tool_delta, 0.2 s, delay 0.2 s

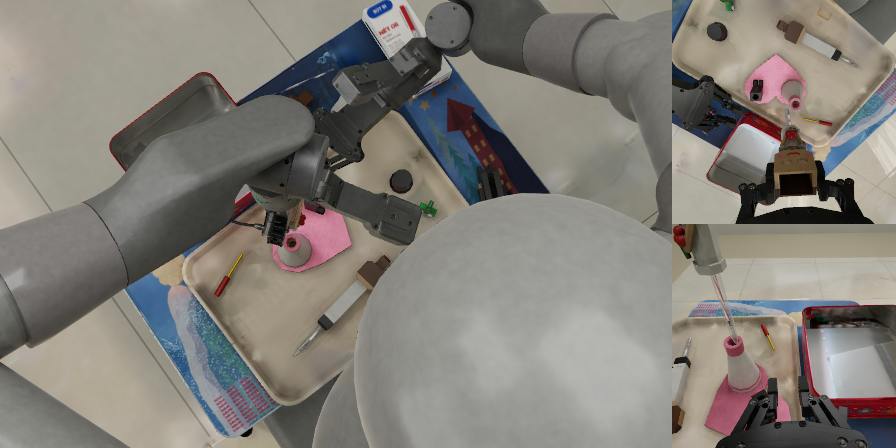R -36 1123 267, -72 34 -60, -64 -1 77, 19. L -58 962 172, -1 100 0, -26 0 -96, 36. Camera 1241, 0 99 16, 100 0 0

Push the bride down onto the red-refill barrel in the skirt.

R500500500500500500501 L500509499500501488488
